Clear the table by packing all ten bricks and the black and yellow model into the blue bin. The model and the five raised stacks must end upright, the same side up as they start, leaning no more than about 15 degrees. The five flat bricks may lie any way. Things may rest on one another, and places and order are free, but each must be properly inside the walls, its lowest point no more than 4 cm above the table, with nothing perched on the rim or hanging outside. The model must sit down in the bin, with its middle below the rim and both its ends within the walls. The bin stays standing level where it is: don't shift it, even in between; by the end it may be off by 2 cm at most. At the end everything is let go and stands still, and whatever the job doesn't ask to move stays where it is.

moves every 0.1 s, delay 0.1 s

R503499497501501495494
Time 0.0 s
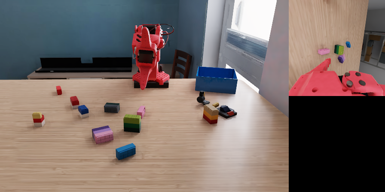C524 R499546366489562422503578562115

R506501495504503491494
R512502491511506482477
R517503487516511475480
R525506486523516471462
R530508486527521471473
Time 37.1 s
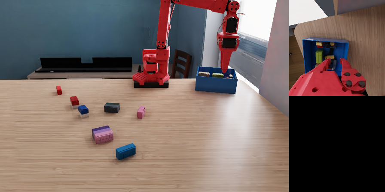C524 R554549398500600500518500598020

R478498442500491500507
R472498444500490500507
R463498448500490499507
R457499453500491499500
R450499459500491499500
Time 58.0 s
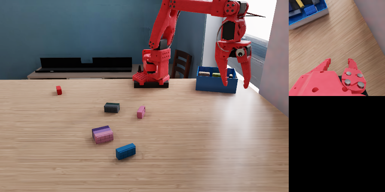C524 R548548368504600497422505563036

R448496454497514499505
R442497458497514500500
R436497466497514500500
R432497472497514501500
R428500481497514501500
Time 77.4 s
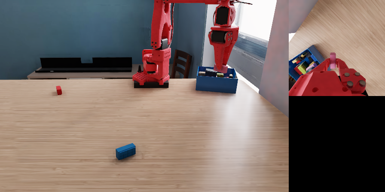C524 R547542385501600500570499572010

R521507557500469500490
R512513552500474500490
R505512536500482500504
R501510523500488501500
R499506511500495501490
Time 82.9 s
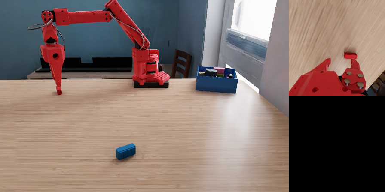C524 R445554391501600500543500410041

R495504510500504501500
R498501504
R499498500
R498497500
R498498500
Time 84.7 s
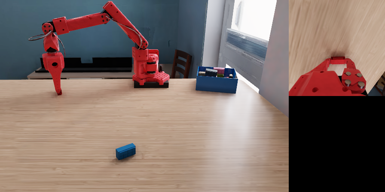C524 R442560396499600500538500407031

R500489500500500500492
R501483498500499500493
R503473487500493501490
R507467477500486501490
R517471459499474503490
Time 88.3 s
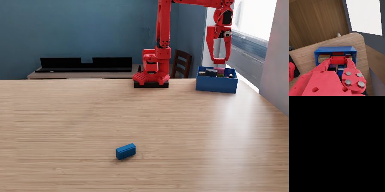C524 R556546418501600500404501528031

R499512500
R499515501500501501490
R499516501
R499516501
R499511501
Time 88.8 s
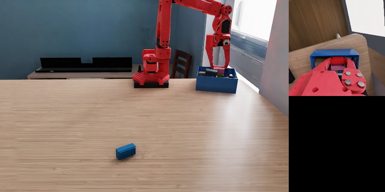C524 R556552418502600500404502528031

R499507501
R499503500
R499502500
R499502501
R499502501
R499502500
R498502500
hold
R499500501500500500514
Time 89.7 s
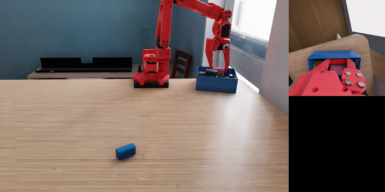C524 R556554419502600500404502527031

R500499501500500499505
R500492501
R500485500
R500479499
R503474498
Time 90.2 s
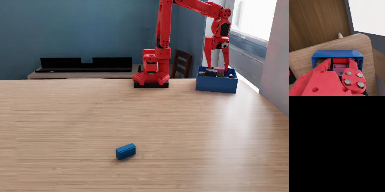C524 R555552419499600500404499527036

R507483490500501498500
R509493483500503498500
R512497468500507496500
R515498457499509493500
R512497448498511492495
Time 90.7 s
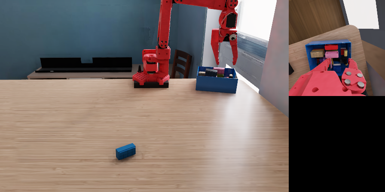C524 R559547410504600500406503533036

R507497443497512493495
R500497440496512494495
R494498439495511495500
R486497438494512495500
R479497438493512495500
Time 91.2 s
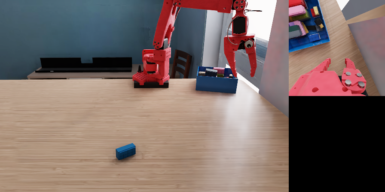C524 R559547380513599493415514550030

R471497439493512496500
R465497441493512498500
R457497444492512499494
R450497447492512500494
R443497453492512501495
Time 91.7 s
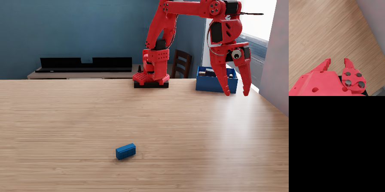C524 R542546350513597479427524564026

R437498458492512502500
R431502464492513503500
R427507470492513504500
R431515480494511505500
R439521489495510505500
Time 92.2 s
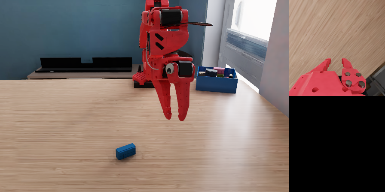C524 R509549331502593465440529574023

R458516495497507504500
R472512500499505502500
R487503499
R494500500
R498499500
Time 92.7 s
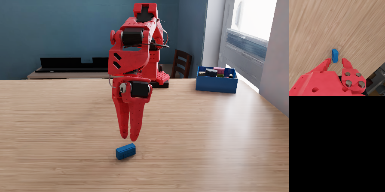C524 R494555329494591460446531578023

R498498500
R498498500
R498498500
R498498500
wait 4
R499504498
R499508497501500500500
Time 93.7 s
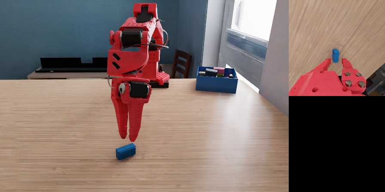C524 R493556329494592460446530578023

R498510495
R498509493498500500500
R501507494498499500495
R504502494497498500495
R504500495498499500485
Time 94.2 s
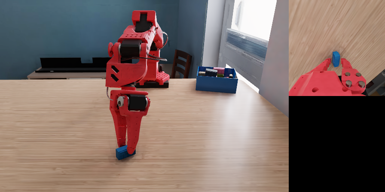C524 R493560327494591460445531578020

R503499497499499500488
R503496498499499500493
R503493499499499500495
R503487499
R503483499
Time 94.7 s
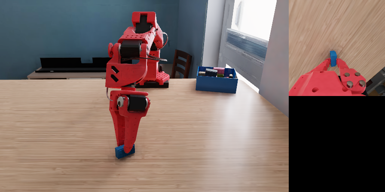C524 R493559326494591459445531578012

R514473500499494501490
R526469502499489501490
R546468508498481502490
R561471515500474502490
R571483525501469503490
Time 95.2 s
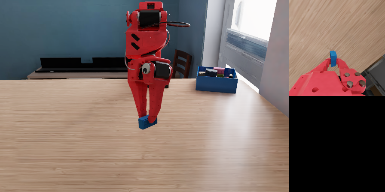C524 R506546329500591458430530565012

R572493532499466503490
R568497542499464503490
R562498548499465503490
R554498553499465503490
R547498556499465503490
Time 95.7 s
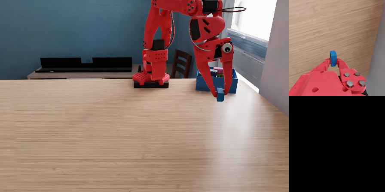C524 R539544350519592466404524512011

R537498559498465502490
R530499561498465502490
R520499562498465503490
R513499563499464503490
R505499561498464503490
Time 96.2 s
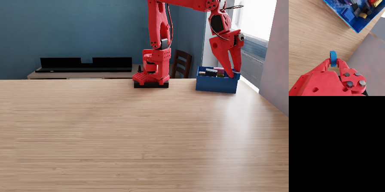C524 R555544381531593480415518451011

R499499559498465502490
R491499556498466502490
R486500553498465502490
R484501543498469501490
R482502535498472500490
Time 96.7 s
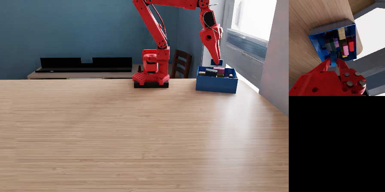C524 R552544409534594498459513410011

R486502522499482500490
R491502513499489500490
R496502507500494501490
R498501503
hold
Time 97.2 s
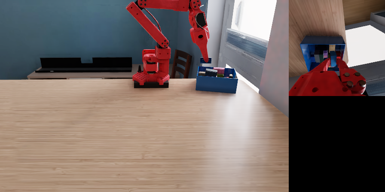C524 R547545418534594504482511402011

hold
R500505501500498500490
R501510501
R501514501
R501517501501501501490
R500513501
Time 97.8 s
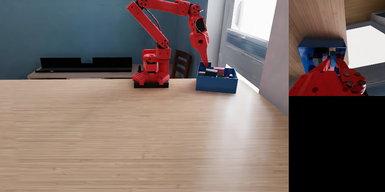C524 R547549418534594504483511402011

R500507501
R500502501
hold
hold
hold
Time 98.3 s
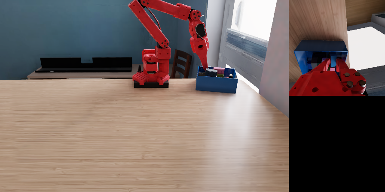C524 R547552418533594504483510402011

R501499500500499499514
R502498499500499497500
R500492499500499498500
R498486499500500501493
R500477497500503500492
R503471495501506499495
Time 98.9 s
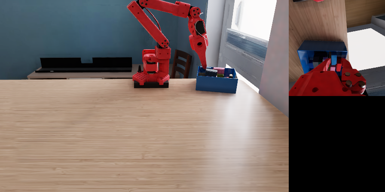C524 R546549418531595504483510402019

R505481482502518500505
R505492471503528501506
R499498456504540503514
R496498445505549502511
R487498442505553502518
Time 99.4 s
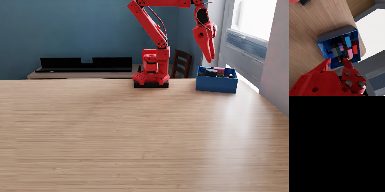C524 R547542403529595494440513421028

R479499443506554502513
R470499447505554500515
R462499450505554500509
R460499460505549500505
R460499468504543499500
